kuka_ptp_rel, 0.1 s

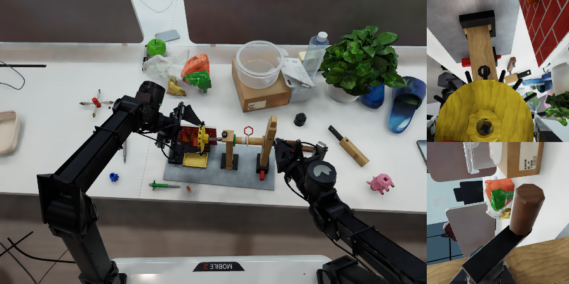R joints 20 66 21 33 -3 95, 342 -171 173, 90 37 -23, -25 2 -97, 22. L joints -18 109 94 -53 44 -105, 374 51 173, 2 -74 -68, 98 -12 16, 76. Camera -20 -14 863, 48 3 -88, -2 -100 -4

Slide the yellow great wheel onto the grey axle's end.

R: GRIP(0.6)
L: PTP_REL {A1 -0.20, A2 -0.13, A3 -0.34, A4 0.36, A5 -0.09, A6 -0.21}
L: GRIP(35.2)
